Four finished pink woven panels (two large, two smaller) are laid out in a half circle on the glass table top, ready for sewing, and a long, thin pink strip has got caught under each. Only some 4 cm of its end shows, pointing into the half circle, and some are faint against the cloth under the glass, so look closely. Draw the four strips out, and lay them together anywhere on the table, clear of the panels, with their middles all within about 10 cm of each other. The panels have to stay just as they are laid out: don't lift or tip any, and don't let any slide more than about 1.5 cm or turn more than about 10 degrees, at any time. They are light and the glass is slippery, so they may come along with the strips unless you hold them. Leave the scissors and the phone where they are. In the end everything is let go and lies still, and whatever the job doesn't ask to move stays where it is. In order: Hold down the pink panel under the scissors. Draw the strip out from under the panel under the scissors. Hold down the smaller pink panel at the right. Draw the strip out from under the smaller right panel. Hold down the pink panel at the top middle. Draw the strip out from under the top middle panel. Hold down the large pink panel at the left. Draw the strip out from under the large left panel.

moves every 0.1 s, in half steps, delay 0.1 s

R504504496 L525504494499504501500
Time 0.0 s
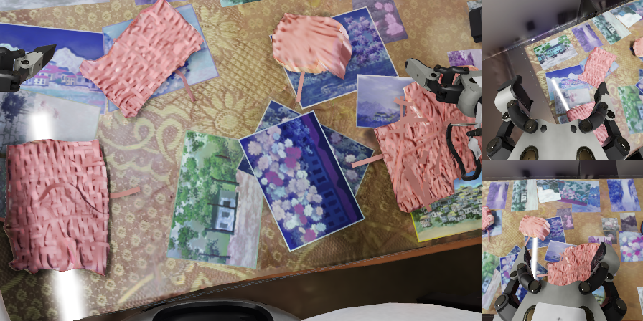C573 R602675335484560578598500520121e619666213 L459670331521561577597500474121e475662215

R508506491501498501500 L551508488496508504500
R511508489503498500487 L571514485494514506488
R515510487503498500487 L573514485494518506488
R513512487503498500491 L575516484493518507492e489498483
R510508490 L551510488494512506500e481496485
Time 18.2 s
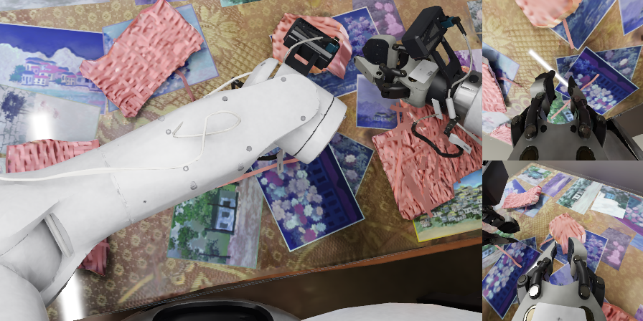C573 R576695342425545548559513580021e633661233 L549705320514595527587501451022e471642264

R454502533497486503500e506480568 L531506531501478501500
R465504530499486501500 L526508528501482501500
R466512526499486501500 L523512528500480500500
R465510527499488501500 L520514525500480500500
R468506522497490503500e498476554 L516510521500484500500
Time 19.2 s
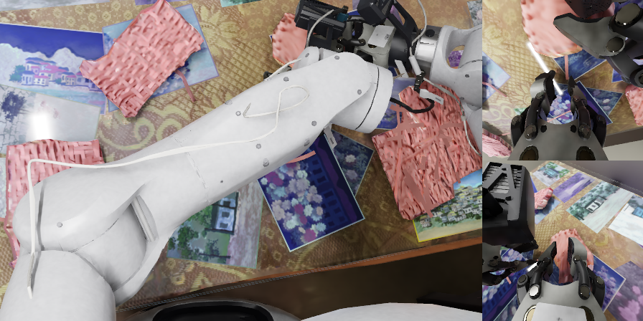C573 R562700351415544530541518589021e630653256 L559710330507595531597501476022e489642266

R487506507499494501500e507474532 L506510506500490500500
R497510509500494500500 L506510506500490500500
R496510507499494501500 L504510504500492500500
R493506507 L503508503499494501500
R493498504e504486516 L500504500e513508490
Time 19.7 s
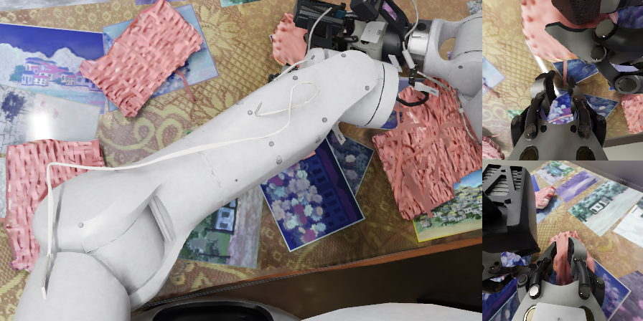C573 R560702352413543526537520591021e630649262 L560712331505595531599501483022e492642265

R496498501e510488510 Le507508490
L500504497
hold
hold
hold
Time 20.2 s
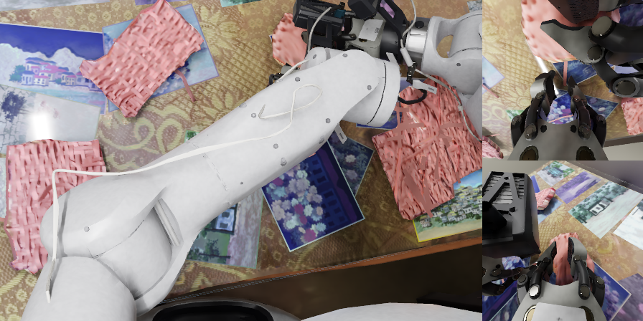C573 R560701352413543526537520591021e630648263 L560712331504595531599501484022e494643265

hold
hold
hold
hold
R504498499 L503504500500496500500
R506500494 L507508501500494500500
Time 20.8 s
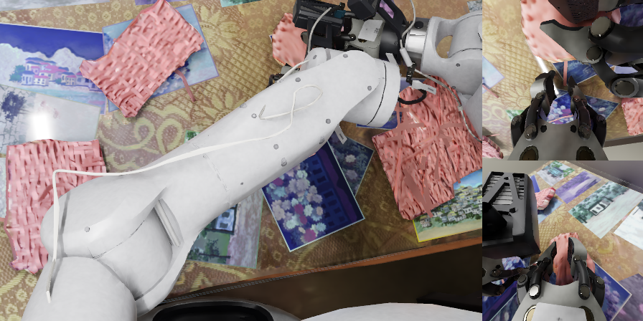C573 R560701352413543526537520591021e631647263 L560712331504595531599501485022e494643264

R506502494 L507506501
R503506494e514488506
R501508496e514486508
R506514494 Le506510489
R504512496 Le507510487
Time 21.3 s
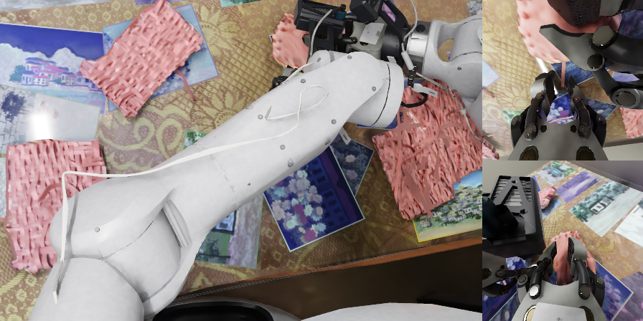C573 R560702351413542526537520591021e633646263 L561713331503595531599502486022e496643264

R503512497 L501502496
R501512496
R500512494e507488510
R500514494e509486511
R507518493
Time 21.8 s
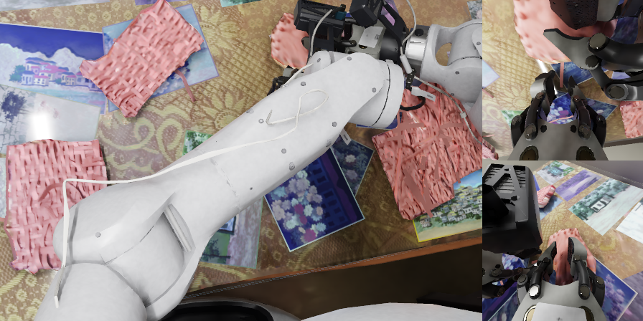C573 R560704351413541526536520591021e633645264 L561713331503595531599501487022e497644263

R500500500500500500500
hold
hold
hold
R501506499 L500502500
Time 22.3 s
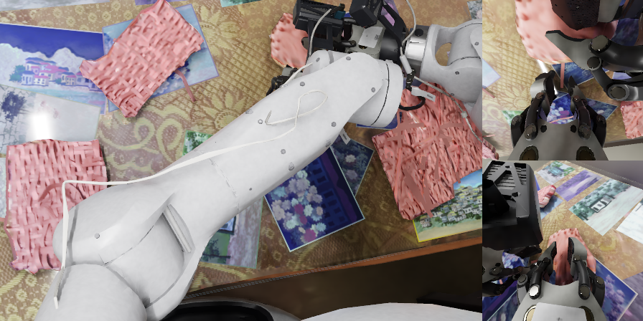C573 R560704351413541526536520591021e634644265 L561713331503595531599501487022e497644263

R503508497 L500506500
R503510494 L500506500
R503512491 L499506499
R503514491e507492504 L499506496
R504516490e509490506 L497506494
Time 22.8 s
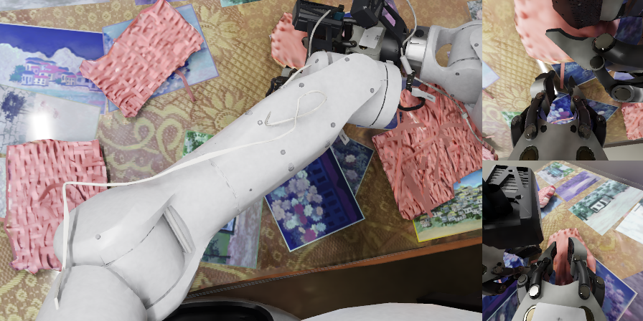C573 R560704351412539527537520591021e634644265 L561714331503595531599501486022e497645262

R506516491 L496506496
R506516491 L494506497
R506516491 L494506497e503506491
R506514491 L494506497
R506514491 L499506496
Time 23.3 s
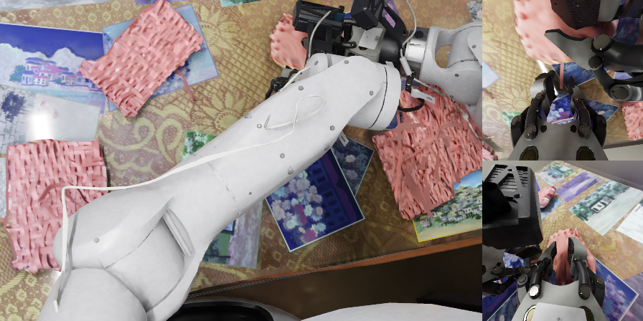C573 R560704351412540527536519591021e635643266 L561714331503595531599501486022e497645261

R504516493 L499506496
R504516493 L499506496
R504514493 L499506496
R504514493 L499506496499500501484
R504514493 L499506496499500501484
R504514493 L496506496499500501491
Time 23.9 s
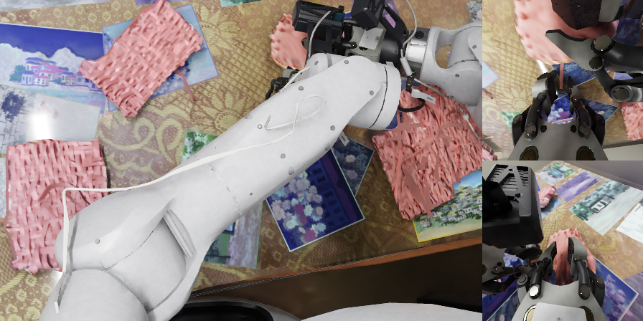C573 R560704351412540527536519591021e635643266 L561714331503595531599501486010e497645261

R504514493 L497504497
R504514493 L497504497
R504514493 L497504497
R504516493 L497504497
R504516493 L497504497
R504514493 L497504497
R504514493 L497504497
R504514493 L497504497
R504514493 L497504497
R504514493 L497504497
R504514493 L497504497
R506518491 L496500493500500500496
R506522489 L496496487
R506522489 L491494475
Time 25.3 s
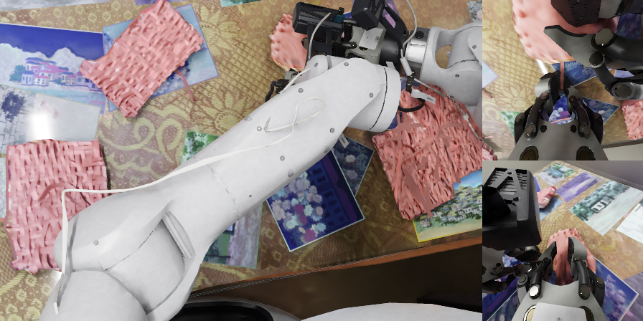C573 R560704351412539527536519591021e635643266 L560714330503595531599501486005e495647260

R507522490 L490494465
R508524489 L488494449
R508524489e506490506 L485494438e467530462
R508524489e507488507 L481492431e464532456
R511524491499498493500 L481490428
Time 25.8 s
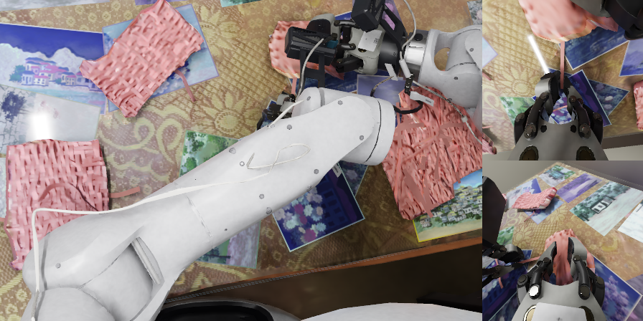C573 R560704350411538527536520591021e635642266 L556713317503595531599502487005e487651254

R511522491499500493500 L480486435
R508522491497500494500 L473490437
R507522490 L470494439e467526442
R507522490 L470498445e478528434
R507520490 L484498465
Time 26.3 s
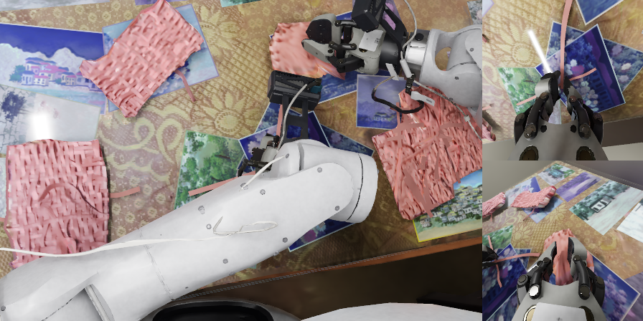C573 R560704351412539527536519591021e636641267 L550711302502595531599502486005e479656245

R507520490e504490507 L483498478
R507522490e506488508 L479496482e493514456
R506522489499498493500 L479500479e495516451
R507522490497498494500 L486500480
R507522490497498494500 L487498490
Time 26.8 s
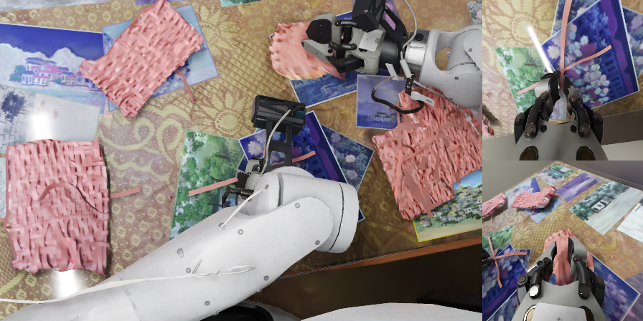C573 R560704351412538527536519591021e636640268 L545712295503595530599501486005e476660234

R507522490 L487496496
R507522490 L490496496e503508472
R507522490 L490496496e511510463
R507522490 L494498492
R507522490e503492506 L494496494
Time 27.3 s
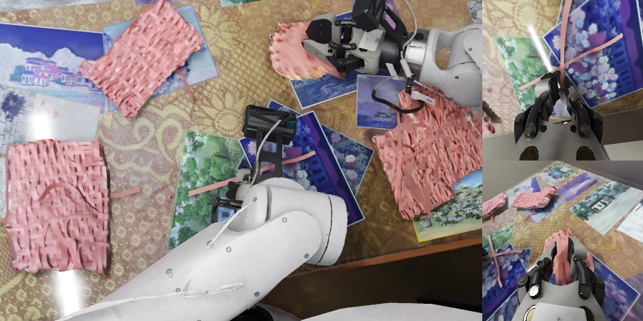C573 R560704351412539527536519591021e636639268 L542713291503595530599501486005e475661228

R507522490e504490507 L494494500e518508467
R508522489497498494500 L496494504e520506472
R508522489497498494500 L504496501
R507522490 L501494507
R507522490 L500494508
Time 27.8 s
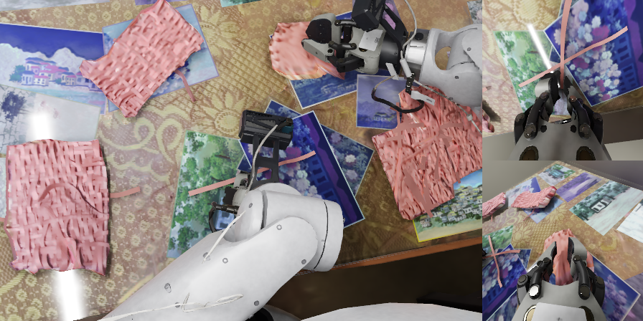C573 R560704351412539527536519591021e637638269 L541713290503595530599501486005e477662223

R507522490 L500494508
R507522490 L503494506
R507522490 L501496504
R507522490 L500498503
R507522490
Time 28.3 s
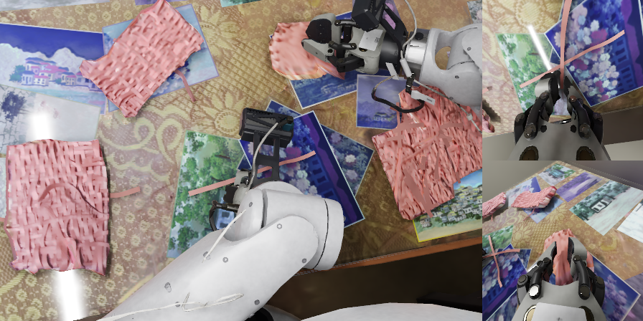C573 R560704351412539527536520591021e637638269 L541712291503595531599501486005e478662223

R507522490
R507522490
R503508497 L500498500500500500519
R499494504 L500498500500500500519
R500480503 L500490500500500500514e563508436
R501468501 L500484500e598506406
R491466497500504497500 L500472497497498492500
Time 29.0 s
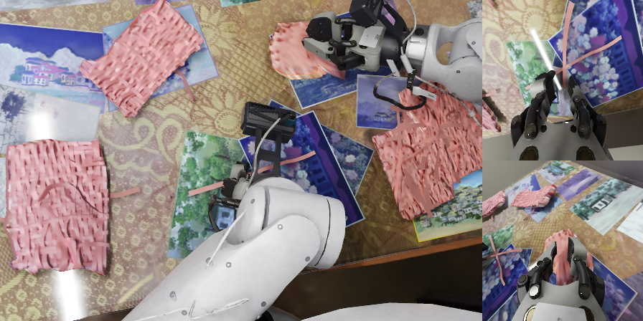C573 R560702351413542526536520591021e639636269 L541710292503595533599503485022e482663218

R482472493496508493500 L490456510503502489500
R470478482493508490500 L478450537511508486500
R464486479493510487500 L471460547511512483500e489500492
R462488476491510489500 L462464555513510484500e484500499
R472492480494506494500 L475478534508504489500
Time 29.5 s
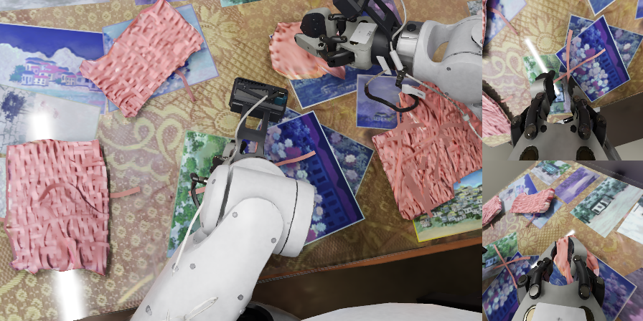C573 R554698348421552531548521585021e644634267 L537699301518591539597491477022e485663211

R473496482494506492500 L472486540510506490500
R470502482491512486500 L469486551511512486500
R457496478491510489500 L457482564514512486500
R466494481494504494500 L466490543508506491500
R467498482494506492500 L466496543507506490500
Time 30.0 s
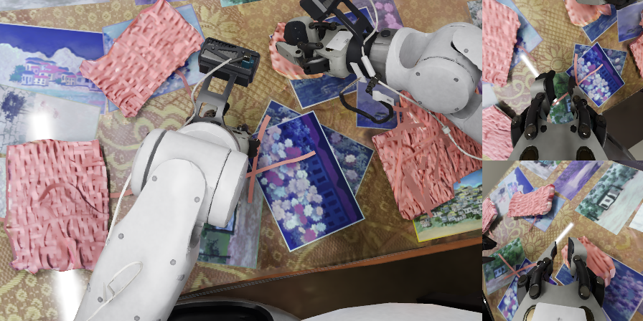C573 R548698344429561534556521580021e643635268 L529695313530584545593483468022e479663214

R466502483493512487500 L468496553511512486500
R453498476491510489500 L453496565514510486500
R464496482493504493500 L468500544508506491500
R466498483494506492500 L468504544507506490500e471494524
R466504483493512487500 L468502553511510486500e466492531
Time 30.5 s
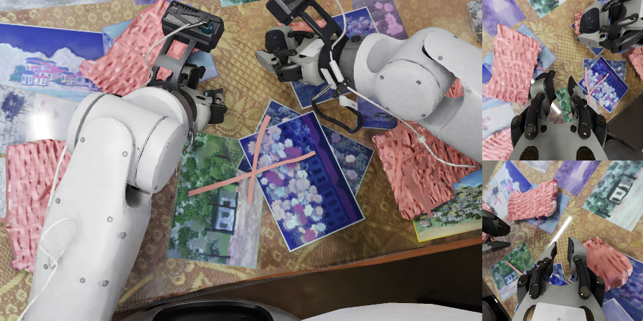C573 R542699341440571537567520571021e639635270 L524694325546574549587475457022e474662219

R453502476491510489500 L451506564511510486500
R463498483496504493500 L468506544507506490500
R466500486496504493500 L466510546507506490500
R466506483493510487500 L469512551511512486500
R456506479491512486500 L454516564511510486500
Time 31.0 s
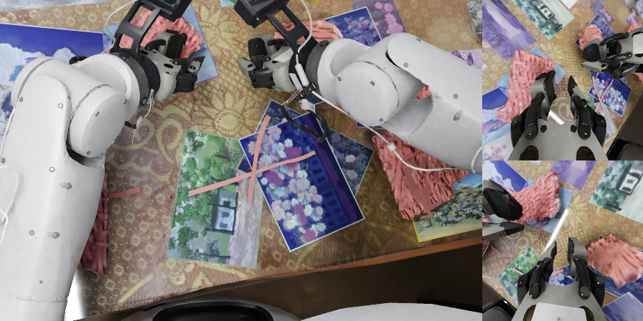C573 R535701337452580537576517563021e631636273 L515695338559563551579470446022e468660227

R465502485494506492500 L469512543507506490500
R462506482493508490500 L472522540510508487500
R462512482490514485500 L476532541515514481500
R456508479493508487500 L471534536508510486500
R459508485494508489500 L483518517503504494500
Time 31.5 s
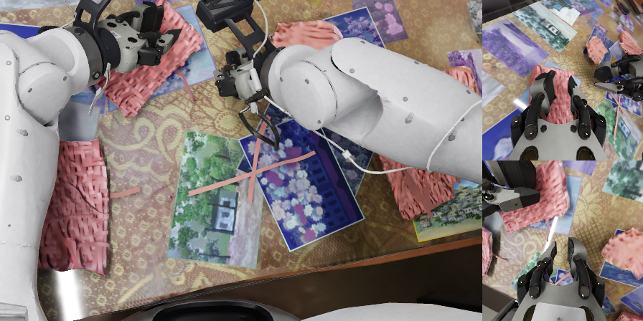C573 R527704333465587534583512554021e619637277 L509700349571549550569467435022e464656237

R466514486493512487500e439506505 L494506506
R463510483493508490500e441506501 L500504497e480494500
R469510483493506493500 L500504497e477492500
R482504493497504494500 L500504497
R487506496497504494500
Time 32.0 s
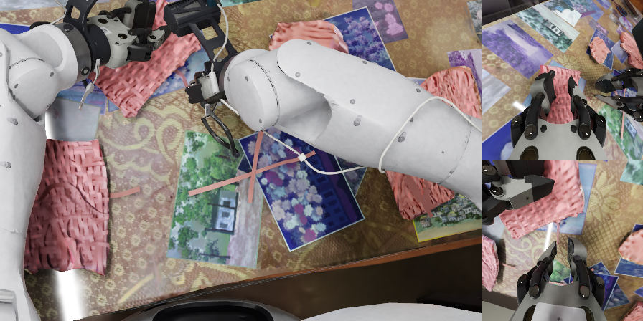C573 R521706330475591532588508547021e608637278 L508701350572548551568467435022e462654240

R489506497496506493500
R486508494496506493500
R486508494497506494500 Le479492502
R487508493496506493500 Le477490500
R489508494496506493500 L497504497
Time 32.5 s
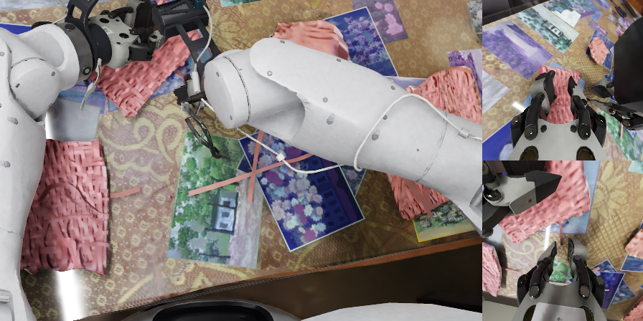C573 R519709329482594529591504541021e601636278 L508701350572548551568466435022e461654240

R489504497e474506492 L501500499
R493500499e487508493
R494502497
R496500499
hold
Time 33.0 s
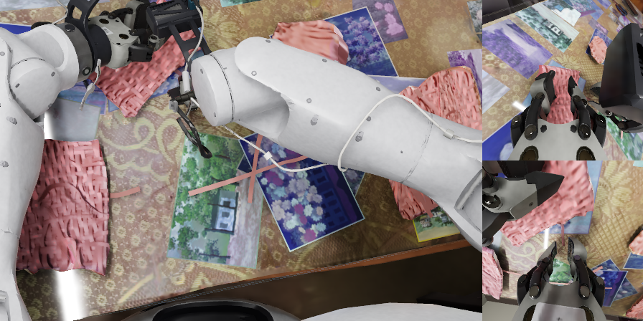C573 R518710328485595529592502539021e598637278 L508701350572548550568467435022e460653240

R496500499
hold
hold
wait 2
R499504504500496497500 L496500496
R497508506499492496500 L493500493
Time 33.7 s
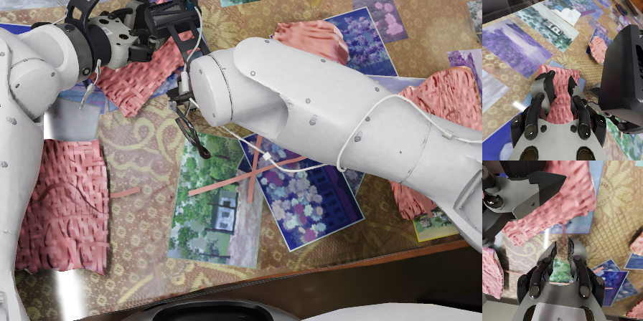C573 R518710328485595528592503540021e597637278 L508701349572548550568467435022e459653240

R499508507499494496500 L493502493
R499502504 L491500492
R500500500 L491500489
L491500492e480494492
L491500492e479492493
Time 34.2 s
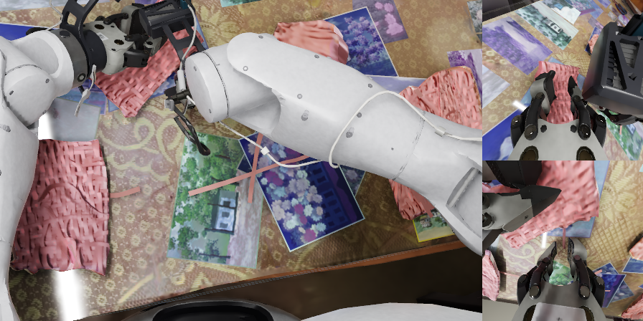C573 R517711329486595527590501543021e595636278 L506701347572548551568466435022e457653238

L491502489
L494500492
L497506494
Re499510493 L499508496
Re497510492 L499512496
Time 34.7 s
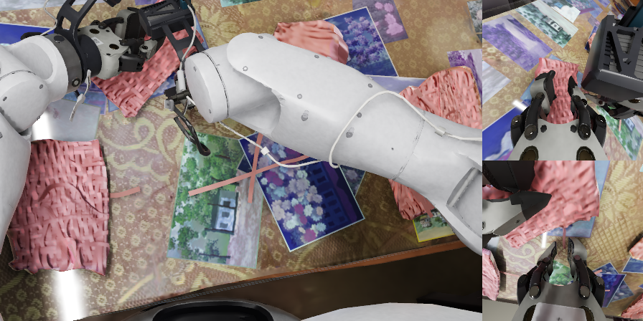C573 R518711330487595528590500543021e595636278 L505701346572548551568467435022e455652237

R497502497 L499514493e489494500
L500514494e487492502
L496514496
L497510497
L497510497
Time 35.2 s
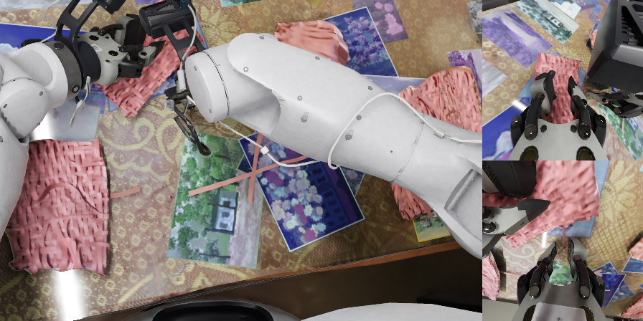C573 R517711329486595527590501543021e595637277 L505704345572548551568466435022e453652237

L499512496
L499514496
L500516494
L500500500
L500500500500500500500
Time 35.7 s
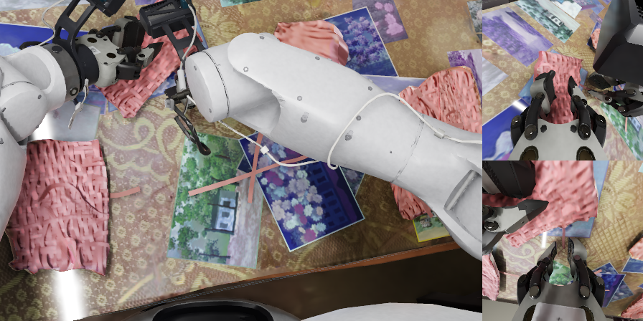C573 R517711329486595527590501543021e595637277 L505705345572548551568467435022e453652237

hold
L499504499
R500502500 L499506496
R500504500 L497508494
R500506500 L497510494
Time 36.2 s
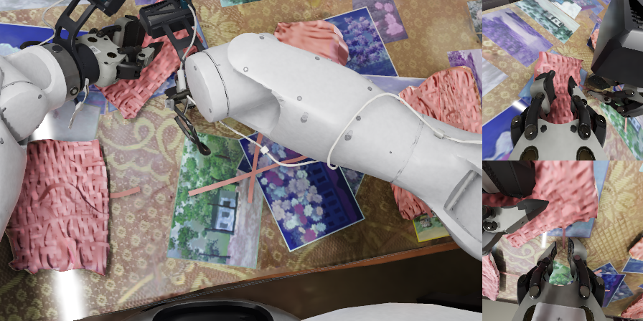C573 R518711329486595527590501543021e595637277 L505705345572547551568467435022e453652237

R500506500 L497512494
R500504500 L497514492
R499504501 L497514492e487494499
L497514492e486492500
L497514492
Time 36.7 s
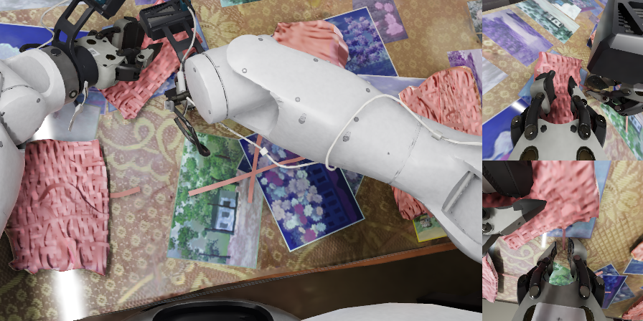C573 R517712329486595527590501543021e594638277 L504705344572546552568467435022e453652236

L499514493
L499514493
L499514493
L499514493
L499514493
L499514493
R500502500 L499514493
R500504500 L499514493
R500506500 L499514493
R500506500 L499514493
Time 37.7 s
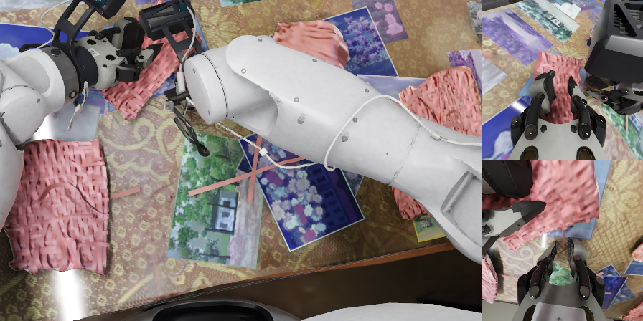C573 R517713329486595527590501543021e594638276 L504705344572546552568467434022e452651237

R501504499 L499514493
R501504499 L499514493
R500506500 L499514493
R500500500 L499514493
R500500500 L499514493
